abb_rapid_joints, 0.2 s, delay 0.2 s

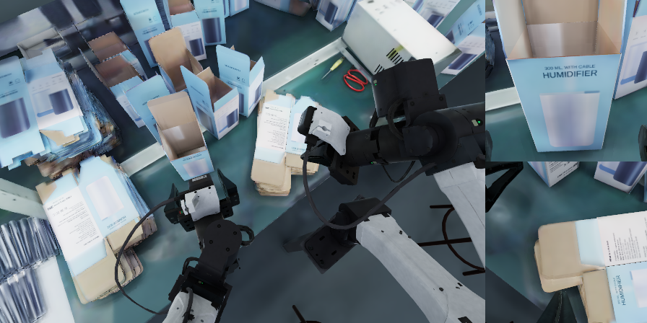R joints -25 43 47 -73 -33 -55, 168 -206 172, 50 37 -78, 59 -80 0, 0. L joints -59 90 19 53 -42 -11, 276 -6 102, 94 -26 -23, -27 -96 -2, 98. Camera 94 5 596, 31 -22 -93, -58 -81 0
T_ROB_R: MoveAbsJ [-24.6,42.5,47.4,-73.5,-32.8,-54.7], vmax, fine, tool0;
T_ROB_R: g_MoveTo 0.0;
T_ROB_L: MoveAbsJ [-58.6,90.4,18.8,53.4,-42.0,-11.0], vmax, fine, tool0;
T_ROB_L: g_MoveTo 97.7;

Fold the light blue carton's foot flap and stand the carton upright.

T_ROB_L: MoveAbsJ [-59.1,90.1,18.7,53.9,-42.8,-11.7], vmax, fine, tool0;
T_ROB_L: g_MoveTo 98.2;
